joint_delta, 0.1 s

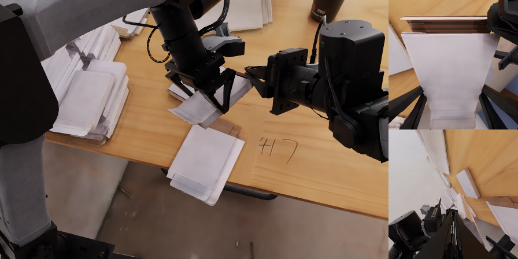R joints 31 101 54 20 -22 104, 382 0 143, 50 76 -42, -56 -8 -82, 7. L joints -26 123 108 -80 25 10, 326 74 114, -26 -34 -90, -50 -75 43, 87. Camera 40 -10 558, 43 19 -88, 23 -97 -10

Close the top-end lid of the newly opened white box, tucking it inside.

R501500498502501501500 L500500500500500500497
